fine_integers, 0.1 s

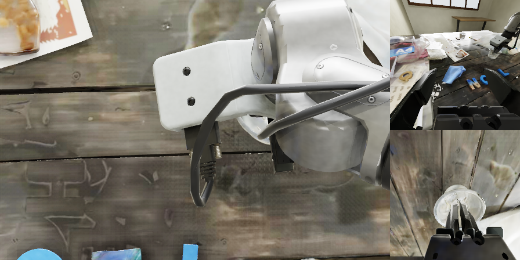R 312 -57 26, 6 -1 -100, 99 12 6, 3. L 164 277 146, 89 -38 -25, -37 -92 8, 82. Camera 135 6 704, 23 0 -97, -1 -100 -1
31250,-5715,2595,20483,23141,539,347,16410,27724,14583,22415,-3649,17170,8180

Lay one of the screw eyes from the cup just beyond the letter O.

31313,-5582,2934,20588,23206,622,0,16411,27722,14591,22415,-3654,17172,8180
